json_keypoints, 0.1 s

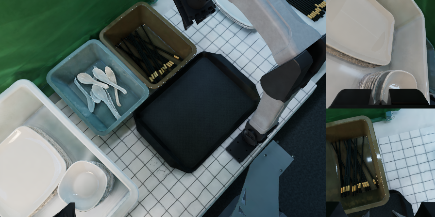R 379 -350 219, 37 -9 -93, -24 -97 -1, 39. L 246 254 132, 74 -28 -61, 24 -74 63, 1. Camera 149 3 778, 18 -19 -97, -70 -71 1
{"right": {"points": [335.2, -339.1, 329.8, 386.5, -320.9, 218.9, 372.3, -378.1, 218.6]}, "left": {"points": [156.7, 288.0, 205.2, 248.3, 246.4, 138.8, 243.2, 262.0, 125.4]}}

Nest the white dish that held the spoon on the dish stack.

{"right": {"points": [335.2, -339.0, 329.8, 386.6, -321.2, 218.9, 372.6, -377.7, 218.6]}, "left": {"points": [156.7, 288.0, 205.2, 249.9, 241.2, 143.3, 241.5, 267.2, 121.0]}}
